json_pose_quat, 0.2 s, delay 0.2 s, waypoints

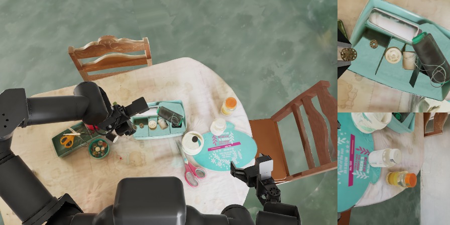R 257 -330 127, 78 22 -59, 27 -96 0, 107. L 371 111 106, 8 -23 -97, -89 -45 3, 20. Camera 54 -44 1171, 34 0 -94, 1 -100 0
{"right": {"position": [0.257, -0.330, 0.127], "rotation": [0.064, -0.884, -0.122, -0.448], "gripper": 0.107}, "left": {"position": [0.371, 0.111, 0.106], "rotation": [0.079, 0.846, -0.519, 0.096], "gripper": 0.020}}

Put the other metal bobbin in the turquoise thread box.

{"left": {"position": [0.388, 0.084, 0.114], "rotation": [0.080, 0.813, -0.567, 0.104], "gripper": 0.014}}
